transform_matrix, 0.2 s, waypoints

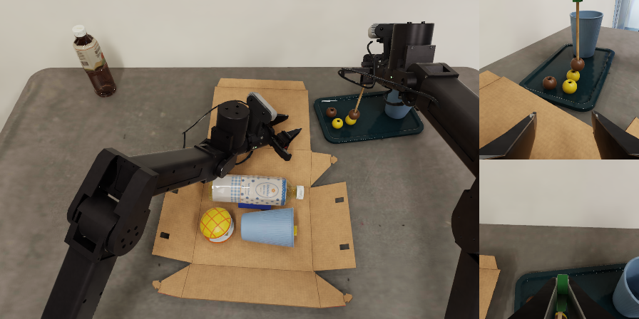R 618 -282 196, 82 2 -57, 2 -100 0, 8. L 532 -108 98, 53 -80 -26, -83 -55 0, 45. Camera 1 -4 718, 57 2 -82, 1 -100 -1
right matrix: 0.574 0.025 0.819 0.618 0.012 -1.000 0.022 -0.282 0.819 -0.002 -0.574 0.196; gripper: 0.008
left matrix: 0.142 -0.834 0.534 0.532 -0.217 -0.552 -0.805 -0.108 0.966 -0.001 -0.260 0.098; gripper: 0.045

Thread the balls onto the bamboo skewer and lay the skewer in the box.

right matrix: 0.539 0.014 0.842 0.620 0.002 -1.000 0.016 -0.282 0.842 -0.007 -0.539 0.209; gripper: 0.000
left matrix: 0.138 -0.835 0.533 0.533 -0.219 -0.551 -0.806 -0.108 0.966 -0.005 -0.259 0.098; gripper: 0.044
